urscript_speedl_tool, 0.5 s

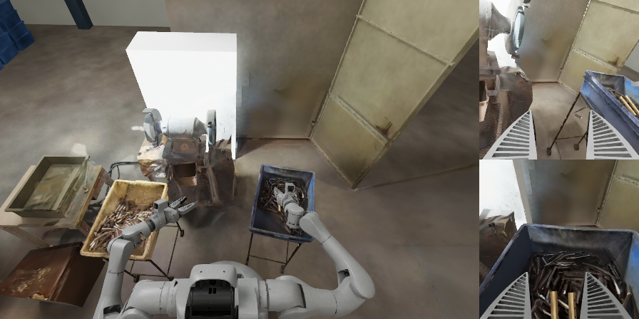R 277 1113 678, 4 63 78, 100 0 -5, 77. L -244 1096 586, 60 37 72, 80 -34 -50, 79. Camera 2024, 2 78 63, 100 -2 0

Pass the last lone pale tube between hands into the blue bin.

speedl(in_tool([0.010, -0.001, -0.019, 0.00, 0.05, 0.00]), a=5) # right
rq_move(85) # right
speedl(in_tool([0.000, 0.000, 0.000, 0.00, 0.00, 0.00]), a=5) # left
rq_move(85) # left
